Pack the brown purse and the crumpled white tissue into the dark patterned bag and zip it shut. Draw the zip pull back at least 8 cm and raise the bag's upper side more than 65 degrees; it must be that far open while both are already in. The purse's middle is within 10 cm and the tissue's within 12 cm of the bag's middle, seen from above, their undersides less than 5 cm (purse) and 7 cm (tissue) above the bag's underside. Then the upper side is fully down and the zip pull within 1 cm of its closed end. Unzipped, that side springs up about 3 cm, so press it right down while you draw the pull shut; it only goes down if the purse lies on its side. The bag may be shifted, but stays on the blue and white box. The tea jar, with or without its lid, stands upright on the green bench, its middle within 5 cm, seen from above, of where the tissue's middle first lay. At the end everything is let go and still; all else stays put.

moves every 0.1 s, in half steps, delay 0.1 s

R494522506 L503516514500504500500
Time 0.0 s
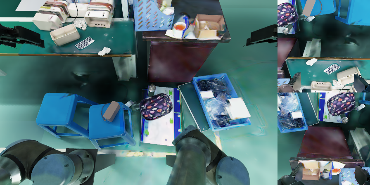C566 R595586328501586550400501502087 L414588329502588547400501501087

R487546511498498500500 L508532529500508500500
R473586518494496500500 L514562553500516500500
R466606524492494499500 L517576565500520500500
R460632529492494499500 L520596580502526500500
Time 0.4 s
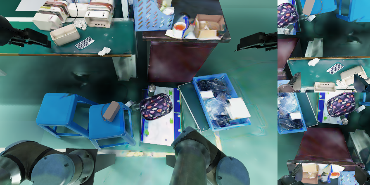C566 R591599330501588548400501500087 L416597337505588547400501509087

R460638531492494499500 L522600586502526500500
R458642531490494499500 L523606590502528500500
R455642533490494499500 L523606590500528500500
R457642533490494499500 L523608590500528500500
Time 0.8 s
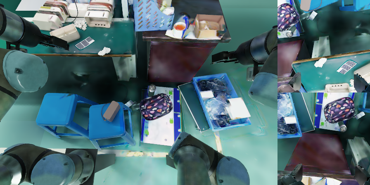C566 R583624336499590543400501496087 L420616353514588546404501527087

R455644533492496499500 L523608590500528500500
R458642531492496499500 L523606590502526500500
R456644531492494499500 L524606588502528500500
R458644531490494499500 L523608590502528500500
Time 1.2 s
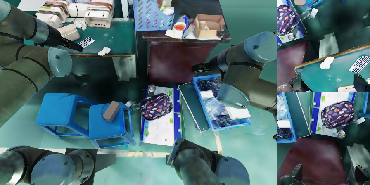C566 R576650342499592538400502493087 L425635369521587544410501543087

R456644531490494501500 L523606590500528500500
R456644531490494501500 L523606592500528498500
R456644531490494499500 L523604590500528498500
R456644531490494499500 L523606590502528500500
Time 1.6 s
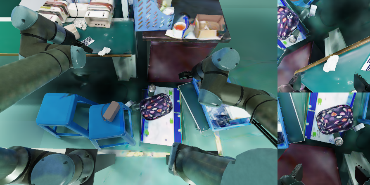C566 R568676348497595532401501489087 L429654386529587539419501558087

R458644531492494499500 L523604590502526500500
R457642533492494499500 L520592582502524500500
R458644531492494499500 L517582571502522500500
R456642531490494499500 L512558549502516500500
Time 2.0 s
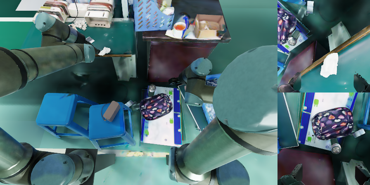C566 R560702354497596527401501485087 L433671400535587535429500570087

R458642531490494499500 L509544537500510500500
R460628531492494499500 L503520518
R466616528494496500500 L501510508
R474584520
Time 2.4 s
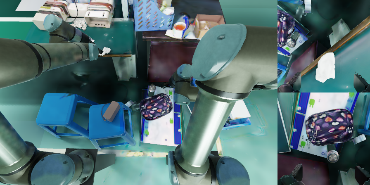C566 R553726359496597522402500482087 L434677405536587534432500573087

R481564513496498500500
R490530505
R496514504
hold
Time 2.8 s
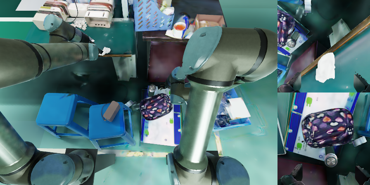C566 R551734360496598520402500481087 L434677405536587534432500573087

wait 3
R496524504508500501500 L506518504500504500500
R491548507516498503500 L509536509500508500500
R485588513528498506500 L517550515500508500493
R481612517535496509500 L519548517502506500493
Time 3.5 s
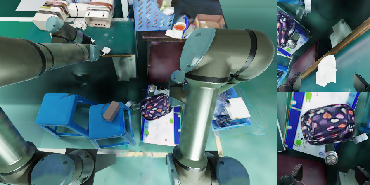C566 R550741362494596529402500480087 L435682406538587532435500576087

R478636522543498511500 L519540517502502500493
R478642524547498512500 L515532513
R478648524547498512500 L509518509500500500460
R478648522547496510500 L504508504500500500460
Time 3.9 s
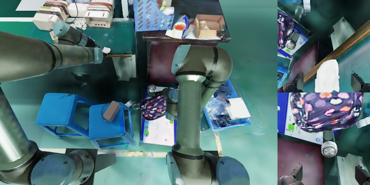C566 R546766367487583555402500478087 L438689408538587532435500576080

R476648522547496512500 L500500504500500500460
R476646522547498512500 L500500502500500500460
R476638530541498511500 L500500502500500500460
R477628542533498508500 L500500500500500500460
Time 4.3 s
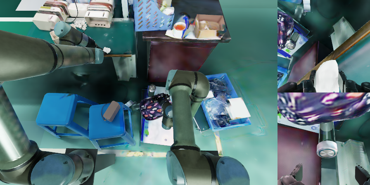C566 R541793371481562576403500476087 L438689409538587532435500576030

R476610558522498506500 L500500500500500500471
R477596566514500503500 L500500500500500500470
R479580573 L500500500500500500470
R479574573
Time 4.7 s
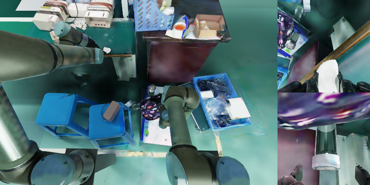C566 R537811383479553582403500476087 L438689409538587532435500576030

R484556559
R487542545
R494520522
R495508510
